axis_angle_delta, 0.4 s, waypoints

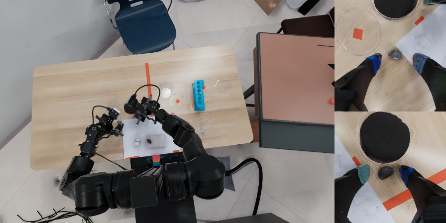R 338 60 14, 24 40 -88, 85 -53 -1, 49. L 281 175 41, 35 -31 -88, -67 -74 0, 50. Camera 68 -54 1015, 23 -4 -97, -14 -99 0

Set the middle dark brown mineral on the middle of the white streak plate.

right position: 0.0 0.0 0.0; rotation: -0.13 -0.40 0.91 0.5; gripper: 0.0
left position: 0.0 0.0 0.0; gripper: 5.0
